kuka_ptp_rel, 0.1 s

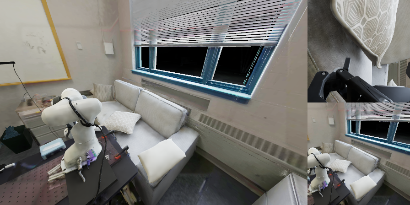R joints 87 88 8 -76 -77 95 -94, 192 472 130, 93 -22 -30, 24 -26 93, 87. Camera -26 -617 996, 65 62 -44, 71 -70 4

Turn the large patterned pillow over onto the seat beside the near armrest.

PTP_REL {A1 1.80, A2 0.74, A3 -1.03, A4 -0.41, A5 -3.17, A6 0.92, A7 -1.52}
GRIP(87.1)
